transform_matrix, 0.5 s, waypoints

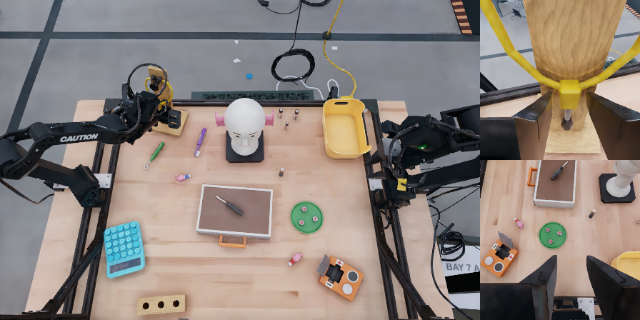R -4 -321 290, 0 54 -84, 100 -1 -1, 30. L 284 256 123, 78 -19 -59, -23 -97 0, 33. Camera -308 -17 1031, 40 2 -91, 1 -100 -1
right matrix: 0.011 1.000 -0.001 -0.004 0.842 -0.009 0.539 -0.321 0.539 -0.007 -0.842 0.290; gripper: 0.030
left matrix: 0.575 -0.232 0.784 0.284 -0.139 -0.973 -0.187 0.256 0.806 -0.001 -0.592 0.123; gripper: 0.033

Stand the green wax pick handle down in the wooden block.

right matrix: 0.012 1.000 -0.002 -0.004 0.842 -0.009 0.540 -0.321 0.540 -0.008 -0.842 0.290
left matrix: 0.578 -0.239 0.780 0.260 -0.144 -0.971 -0.191 0.262 0.803 -0.002 -0.596 0.137; gripper: 0.034
